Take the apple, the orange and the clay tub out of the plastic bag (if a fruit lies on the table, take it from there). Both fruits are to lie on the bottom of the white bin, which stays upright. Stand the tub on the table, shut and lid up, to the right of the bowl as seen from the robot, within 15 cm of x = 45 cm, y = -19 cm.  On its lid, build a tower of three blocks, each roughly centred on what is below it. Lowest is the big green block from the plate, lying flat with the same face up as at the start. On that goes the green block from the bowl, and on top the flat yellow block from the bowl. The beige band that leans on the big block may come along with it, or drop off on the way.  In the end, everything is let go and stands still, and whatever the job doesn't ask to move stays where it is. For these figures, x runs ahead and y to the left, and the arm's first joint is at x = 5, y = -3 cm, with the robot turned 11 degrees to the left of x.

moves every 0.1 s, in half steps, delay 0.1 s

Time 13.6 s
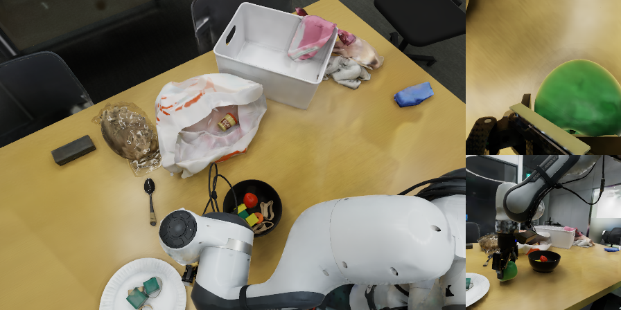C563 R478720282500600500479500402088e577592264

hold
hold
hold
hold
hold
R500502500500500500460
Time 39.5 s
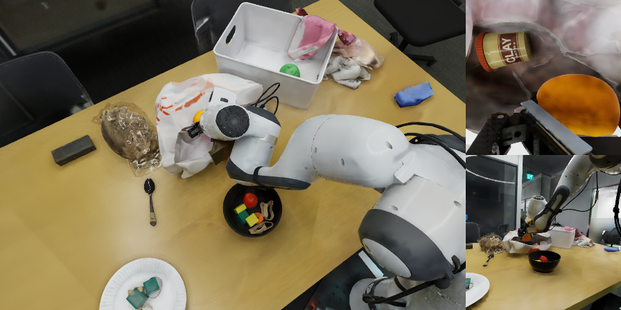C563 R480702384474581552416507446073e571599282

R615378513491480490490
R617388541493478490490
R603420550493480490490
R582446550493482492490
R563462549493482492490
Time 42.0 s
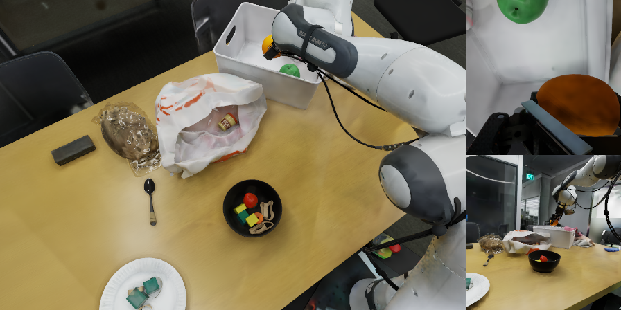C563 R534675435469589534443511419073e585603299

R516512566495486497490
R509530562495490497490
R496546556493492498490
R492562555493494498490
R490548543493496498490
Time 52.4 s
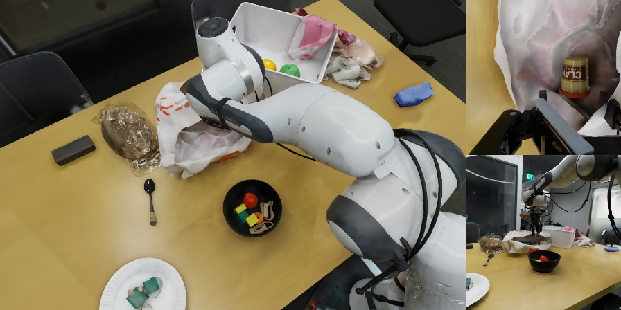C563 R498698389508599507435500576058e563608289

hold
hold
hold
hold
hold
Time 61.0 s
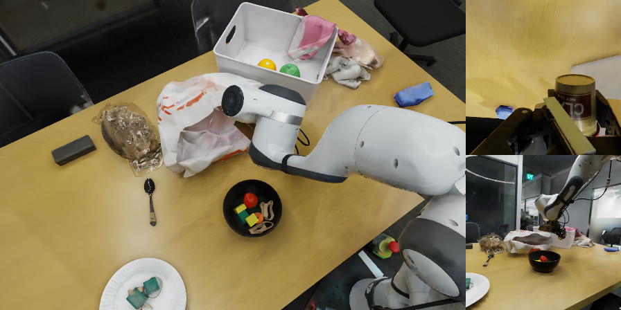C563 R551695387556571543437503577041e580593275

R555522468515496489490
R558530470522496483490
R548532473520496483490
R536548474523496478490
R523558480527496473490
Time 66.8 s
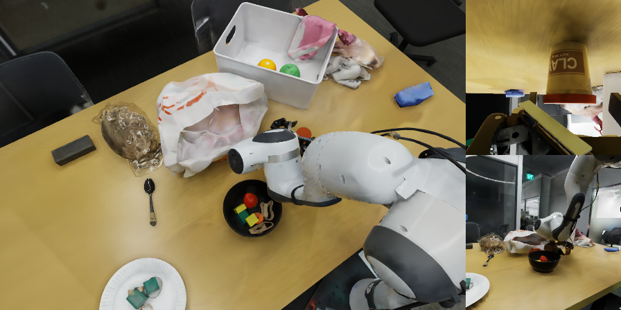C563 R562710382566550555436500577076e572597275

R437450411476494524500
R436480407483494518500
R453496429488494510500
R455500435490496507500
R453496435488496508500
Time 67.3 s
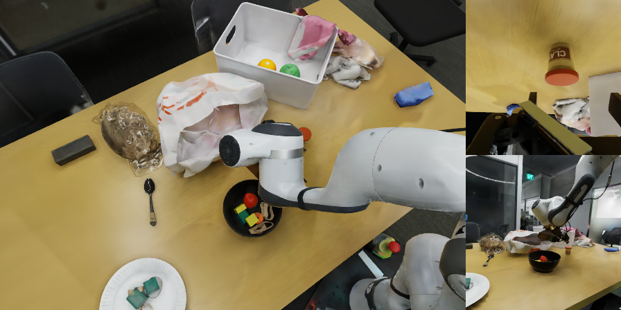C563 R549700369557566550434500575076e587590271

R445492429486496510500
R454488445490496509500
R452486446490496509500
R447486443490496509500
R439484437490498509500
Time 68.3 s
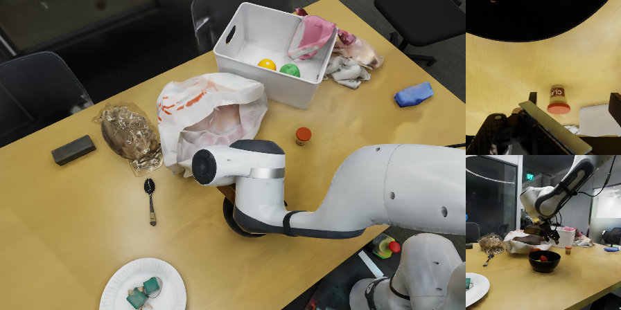C563 R528698347547578542431502573076e589589267

R449490449492498507500
R446492448492498509500
R438490442490498509500
R450492453494498506500
R449494451492498507500
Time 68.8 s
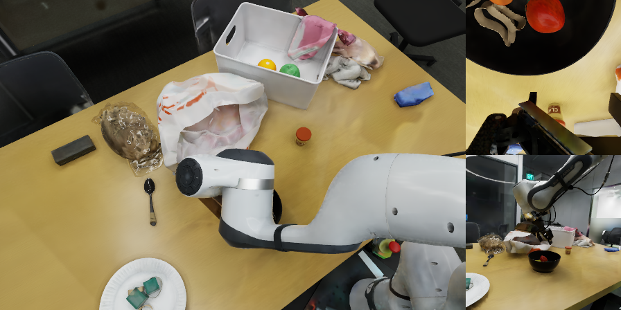C563 R517697336541583538430502571076e588589266

R445496450492498507500
R436498442490498507500
R447500456494498506500
R445502456493498504500
R442506453493500504500
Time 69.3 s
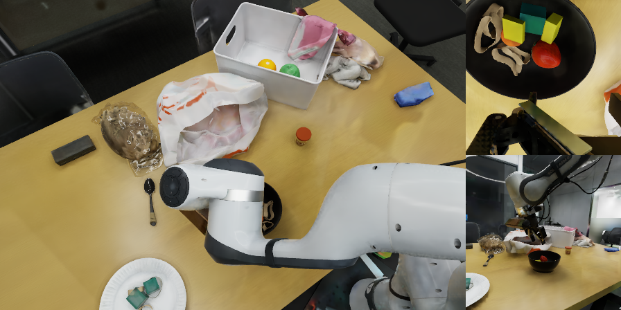C563 R507695325535587534428502569076e587589264

R431506446492500507500
R443506459495500504500
R441508458495498506500
R438510454494500506500
R429510447492500507500
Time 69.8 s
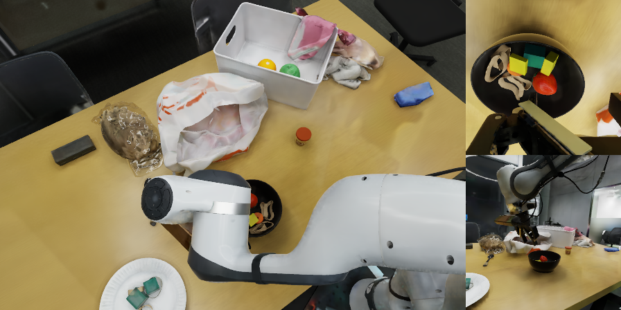C563 R497695315530591529427503568076e584590263

R439510460494500506500
R437512459494498506500
R434516456494498508500
R425516448492498509500
R436516461494500508500
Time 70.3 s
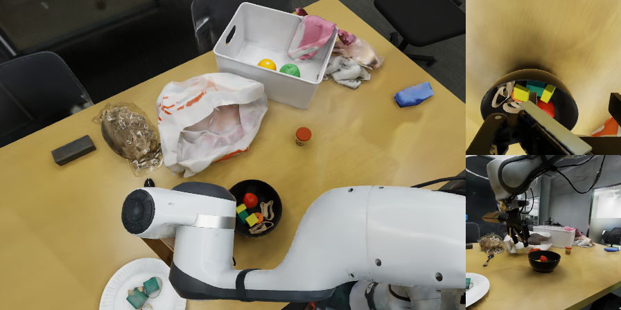C563 R488695305526593524426503567076e580591261

R431518461494500508500
R426520458493500511500
R419522450493498511500
R431520461495498510500
R431522459495498510500
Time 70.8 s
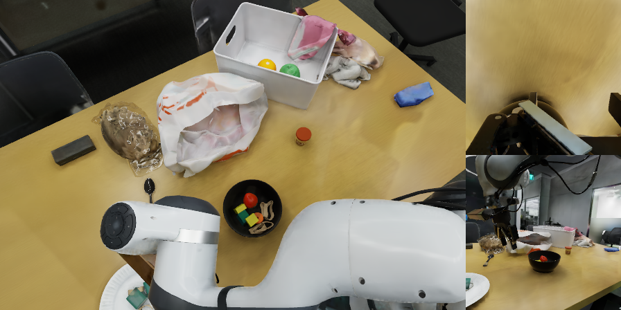C563 R476696293520596518425503566076e575593259

R426524456493500511500
R419524450491500511500
R432522463494500508500
R429524461495498510500
R424526457495498510500
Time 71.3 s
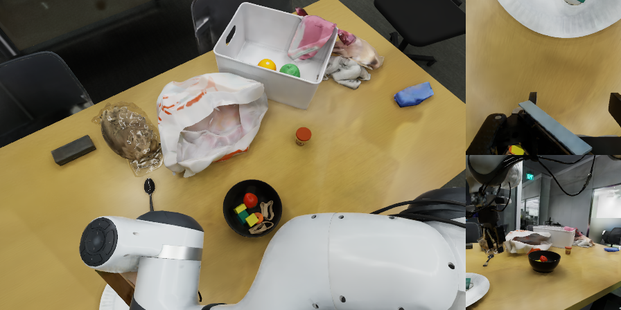C563 R465697283515598513423503564076e569595258

R417526448493500511500
R431524461494500508500
R429526459495500510500
R424526457493500511500
R420526452493500511500
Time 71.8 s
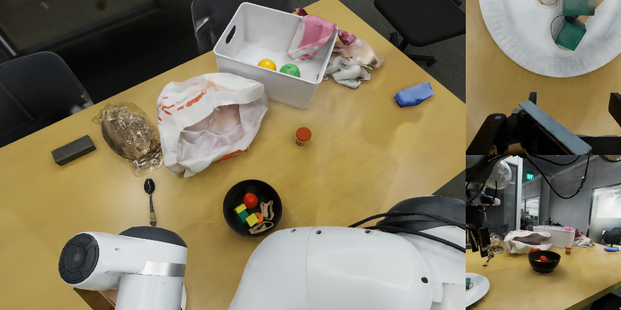C563 R456698274510599508422503563076e564598256

R431526459495500510500
R435526466495500510500
R441526472496502508500
R447524477496502508500
R452522479498502507500
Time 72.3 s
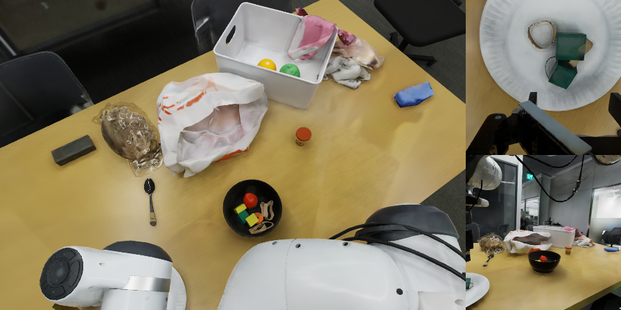C563 R445700264504600503421502561076e559602255

R457522484497502505500
R462522487
R465522490499502504500
R469522493
R470522492499502504500
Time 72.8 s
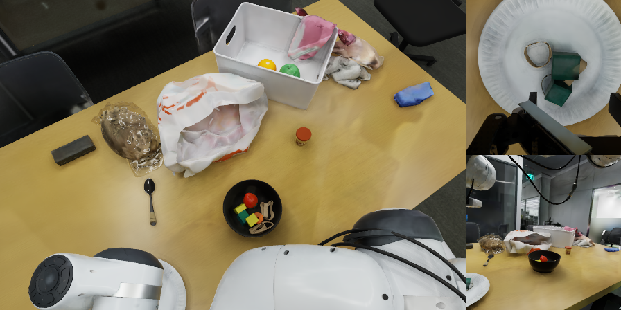C563 R441700260502600501421502561076e556604254

R470522492
R474520496
R477520501
R480520504
R483520505
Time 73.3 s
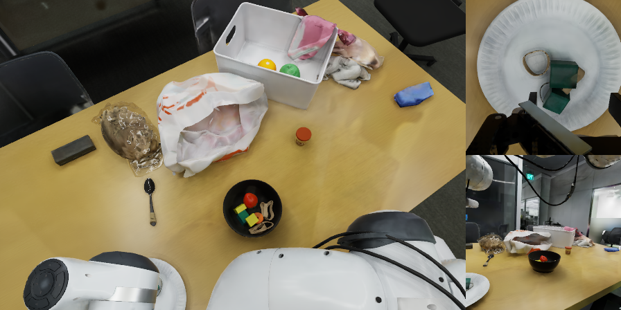C563 R438701258501600500420501561076e554605253

R485520505
R487518506
R491512505
R495506506
R499500504
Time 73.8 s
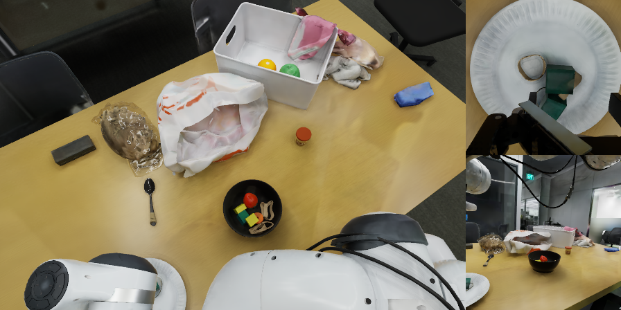C563 R436703258501600500420501561076e553606253

R501496504
R503496501
R502496499
R504498499
R504498499
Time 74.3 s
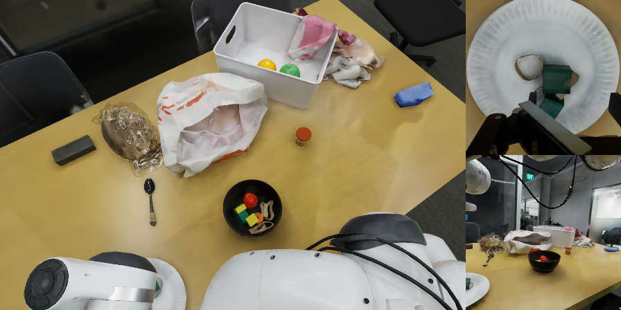C563 R436703258500600500421500561076e552607253

R504498499
R504498499
R504498499
R504498499
R504498499
R504498499
R504498499
R504498499
R504498501
R504500501
R504500501
R504500501
R504500501
R506526500500502500500
R508550500
R504548499
R497556499499502503500
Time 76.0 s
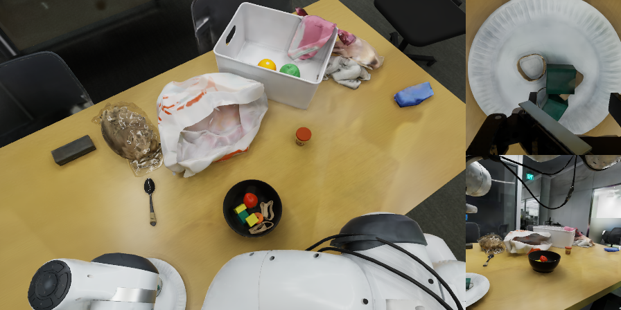C563 R437706258501600500422501562076e552607253

R493556498
R489554497499504504500
R487552498
R484548497
R484542497
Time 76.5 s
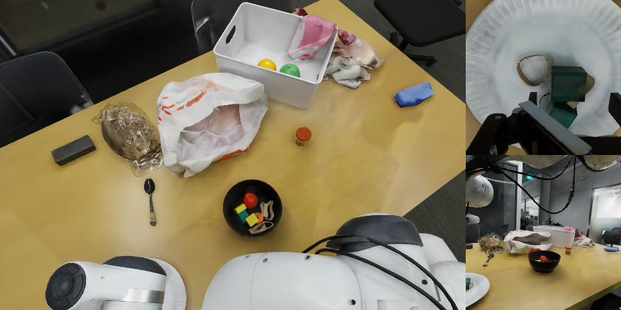C563 R439714258502600500423501563076e551607253

R484530497
R484528497
R484526497
R484530497
R484532497
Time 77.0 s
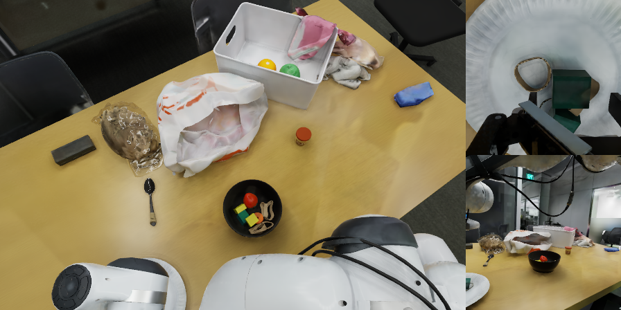C563 R439718258501600500423501564076e550608253

R484530497
R482524497
R482518497
R482514497
R482512497
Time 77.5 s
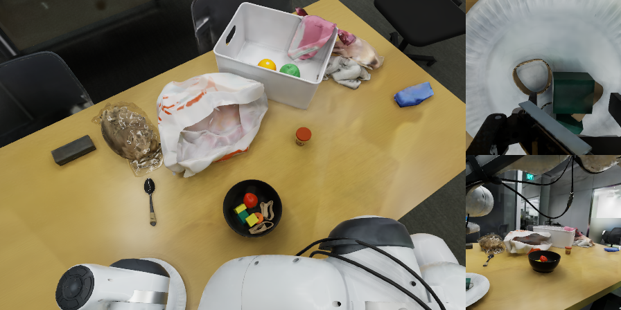C563 R439720258502600500423501564076e549609253

R484512497
R486512496
R489510497
R491506499
R493500498
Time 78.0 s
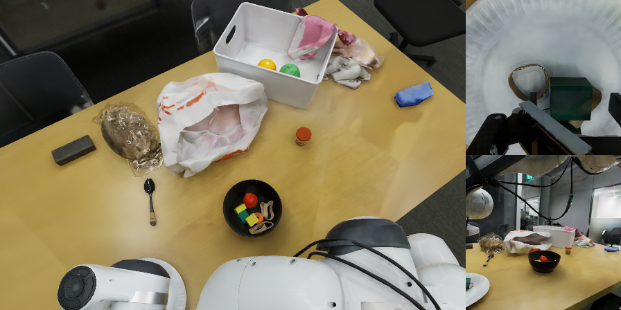C563 R438722258500600500423500564076e549610253

R495496497
R497496499
hold
hold
hold
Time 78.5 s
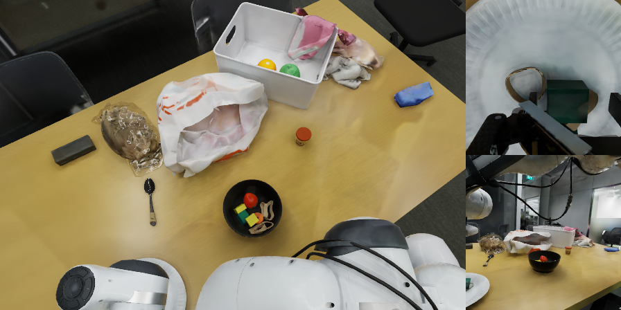C563 R437722258499600500423499564076e548610253

hold
R502500499499498498460
R502500499499498498460
R503500501499498498460
R503500501499498498460
R503500501499498498460
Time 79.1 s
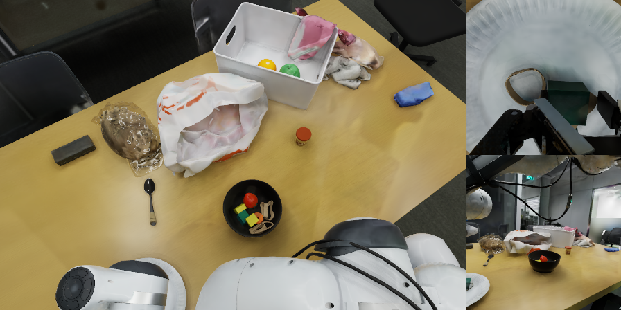C563 R436721258499600500423499564054e548610253

R505504503499500498460
R505504503499500498460
R505504503499500498460
R505504503
R503504503
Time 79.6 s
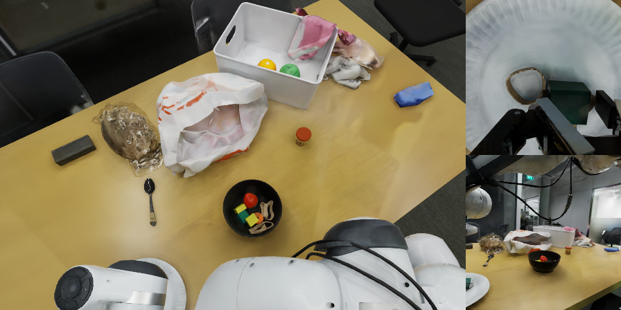C563 R437721258500600500423500563051e548610253

R503504501
R503504501
R503504501
R503504501
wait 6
R504456499
R508410498
R523370512501496502490
R537340524501494504490
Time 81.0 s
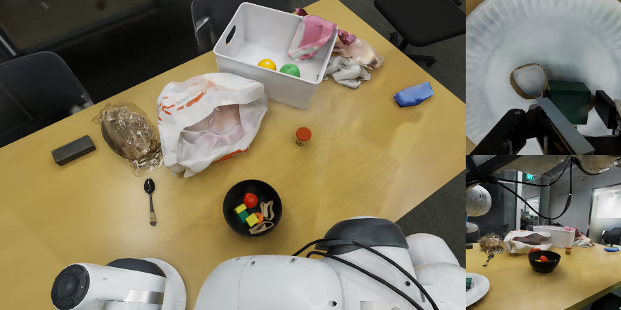C563 R438718258502600499423502563051e549609253

R556362545502486506490
R571396562504480505490
R583434573504476505490
R570462558505480503490
R572474555505480503490
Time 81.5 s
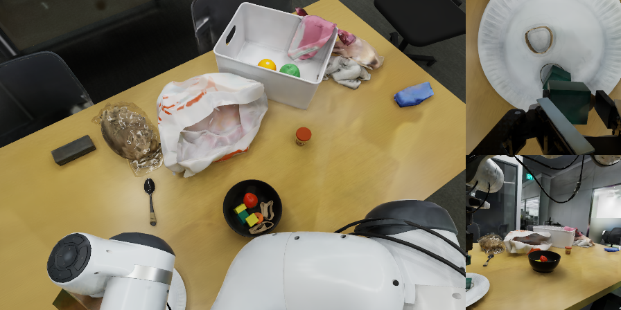C563 R444700264501600497418503557051e559601256

R572476557506480505490
R577476566506478506490
R561474556506482506490
R562474558507482508490
R565474560507480510490
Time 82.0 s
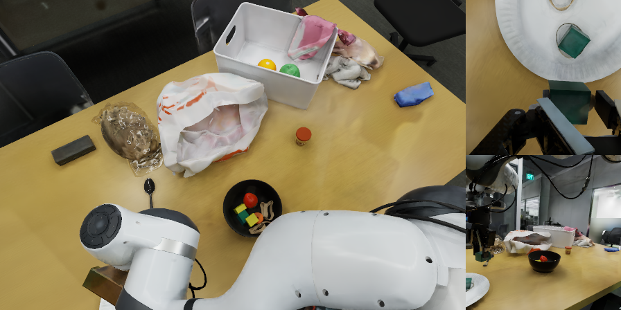C563 R457699276504600497411505546051e567596259

R571476566507476510490
R559476555505482511490
R561474556505480509490
R563474560505480509490
R569476569507476510490
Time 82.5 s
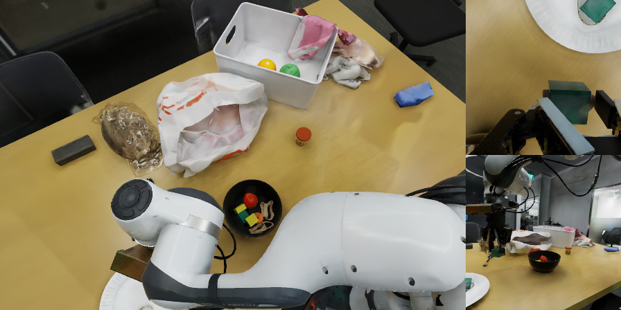C563 R467698286504600497406505535051e575593262

R557478556507482510490
R560478557507482510490
R562478558505480509490
R569478567505476509490
R555478554507480508490
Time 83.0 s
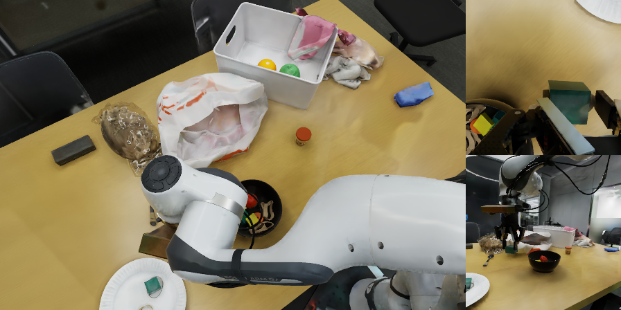C563 R478697296504600496403505523051e583590263

R558478558507480510490
R560478557507480510490
R568478565507476510490
R556480554507482508490
R557478556507482508490
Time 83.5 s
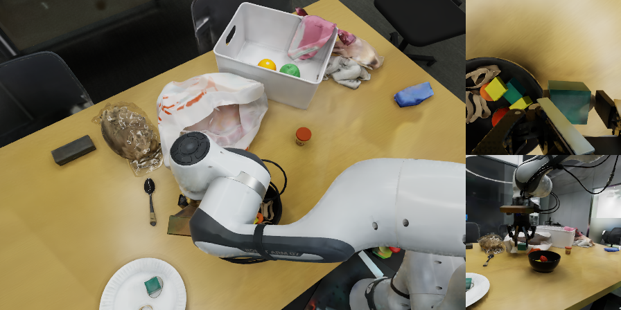C563 R487696306504600497401504512051e589589264

R560480559507480508490
R566480565507476508490
R555482554507480508490
R557480556507480508490
R560480557507478508490
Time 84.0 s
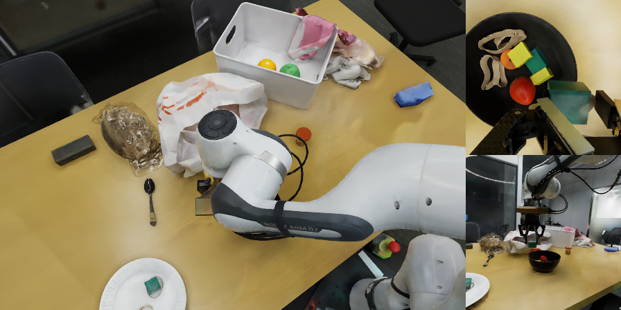C563 R499695318504600496400503499051e595588265

R566480565507476508490
R554482552507482508490
R556482554507482508490
R560482557507480508490
R566482565507476508490
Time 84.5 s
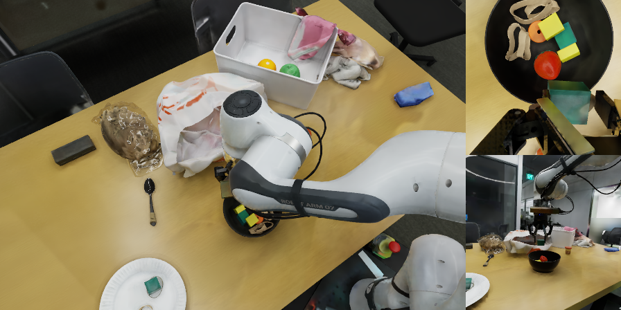C563 R509694328503600496401502487051e600587266

R554482552506480506490
R556482554506480506490
R557482556508478506490
R566482563508476506490
R556484552506482505490
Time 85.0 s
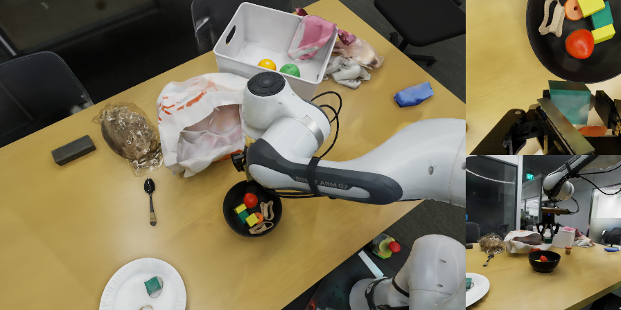C563 R520693338502600496403501475051e604587267

R558482553506482505490
R561482554506478505490
R568482563506476505490
R554480552508482504490
R555478556508482504490
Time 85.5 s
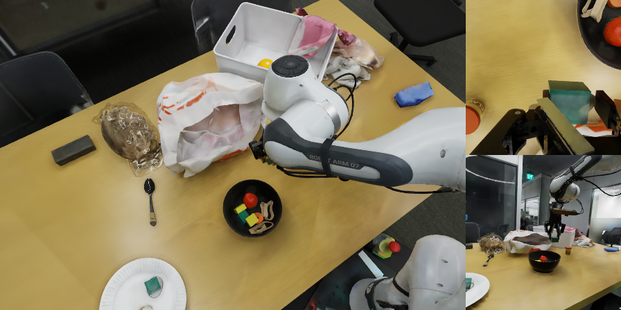C563 R531693349501600496407500463051e606587267

R556476560508478504490
R564476570507476502490
R552478559507480502490
R555480563506480500490
R557482564506480500490
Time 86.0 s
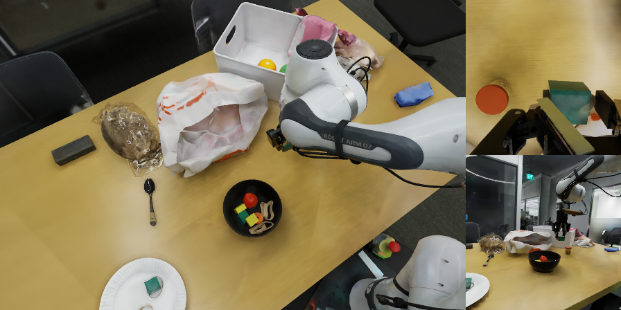C563 R541692358499600497412498453051e608587268

R562482571506478500490
R553484563506482498490
R547486559506484498490
R537486551504486499490
R531488547504486499490
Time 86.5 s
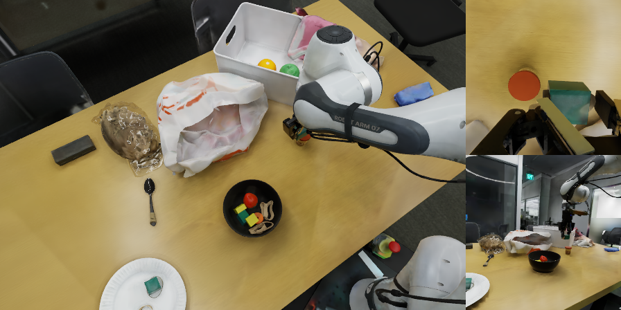C563 R552691367499600498418498443051e608588270

R528488542504488499490
R522488537503492501490
R516488531503494501490
R513486529503494501490
R513486527
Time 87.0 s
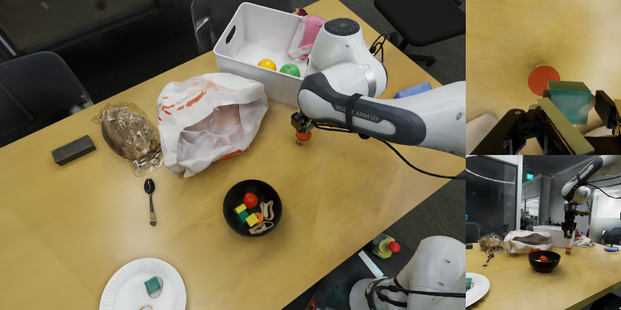C563 R557691373501600498422499437051e606588271

R510486526503496501490
R512488526503496501490
R509488522
R505488517
R500488515
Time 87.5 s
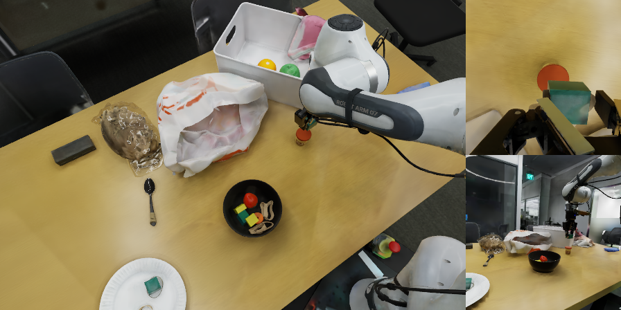C563 R559690375501600498424499435051e605588272

R498488513
R498488513
R499488511
R499490509
R497492505
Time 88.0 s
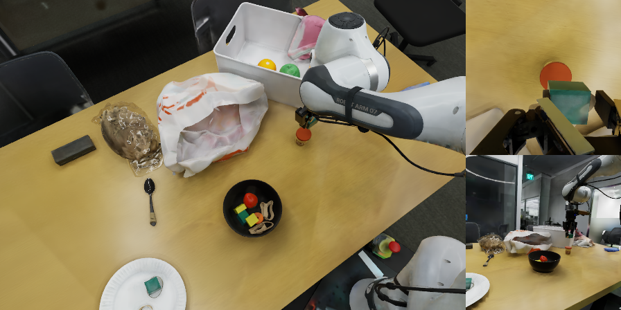C563 R559690376501600498424500435051e605588272

R496496501
R496498499
R497500497
hold
hold
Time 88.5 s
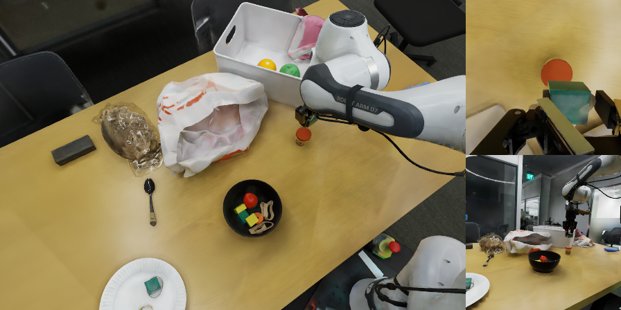C563 R559689377501600499424500435051e605588272

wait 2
R502528499
R502552499
R501556502
R500564506
R499562509
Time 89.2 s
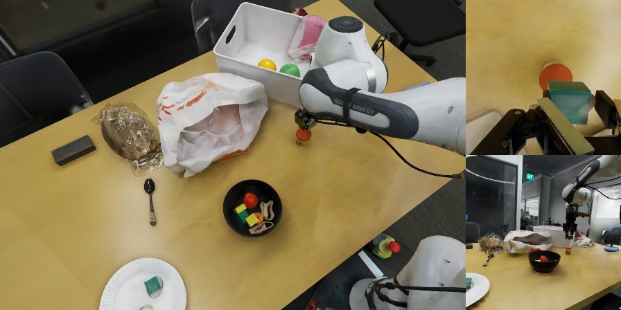C563 R559693376500600498424499435051e603588273

R499558509
R500552508
R500546508
R502538508
R502534508
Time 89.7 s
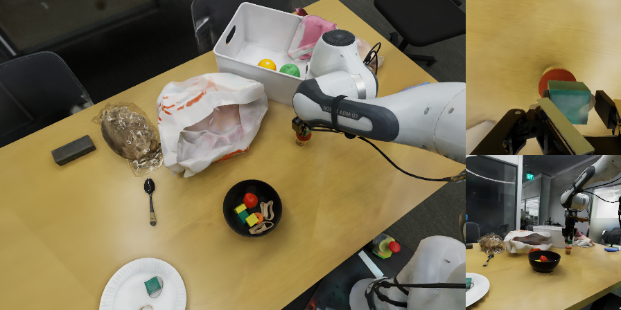C563 R559702376501600497424499435051e599589275

R502530508
R502530508
R502530508
R502526508
R504522507
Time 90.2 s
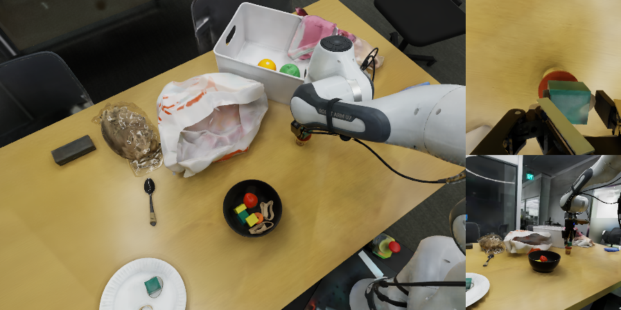C563 R559705376501600497424499435051e597590276

R504516507
R504512507
R504512507
R504512507
R504510505
